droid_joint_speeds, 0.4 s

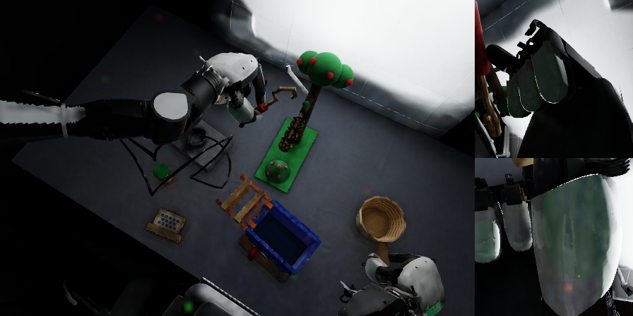R joints -47 -66 42 97 92 -81, 383 -230 46, 64 42 -65, -54 84 1, 16, tips 35 92 71, 35 51 76, 22 75 8, 38 73 -4, 53 71 -16. L joints 16 -52 52 85 40 -62, 494 145 182, 21 -77 -61, 97 26 1, 15, tips 28 -93 77, 26 -51 79, 19 -74 16, 36 -73 4, 52 -73 -8. Camera 186 16 740, 32 19 -93, 51 -86 0

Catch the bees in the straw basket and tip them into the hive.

[0.76, 0.32, 0.12, 0.26, -0.97, -1.15, 1.00, 0.000, 0.000, 0.000, 0.000, 0.000, 0.000, 0.000, 0.000, 0.000, 0.000, 0.000, 0.000, 0.000, 0.000, 0.000, 0.00, 0.00, 0.00, 0.00, 0.00, 0.00, 1.00, 0.000, 0.000, 0.000, 0.000, 0.000, 0.000, 0.000, 0.000, 0.000, 0.000, 0.000, 0.000, 0.000, 0.000, 0.000]
